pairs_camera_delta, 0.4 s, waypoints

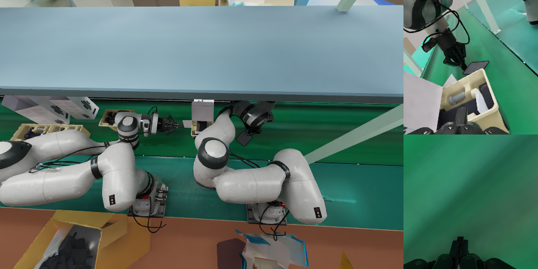R 341 -17 1021, 2 47 88, 71 62 -34, 7. L -129 -50 885, 96 12 24, -13 99 5, 0. Camera 923, -2 -46 -89

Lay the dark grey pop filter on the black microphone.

R: position x=-6 y=-8 z=-16 rotation rx=+0.0 ry=+1.1 rz=+1.6 grip=-6 | L: position x=+0 y=+0 z=+0 rotation rx=+0.0 ry=+0.0 rz=-0.1
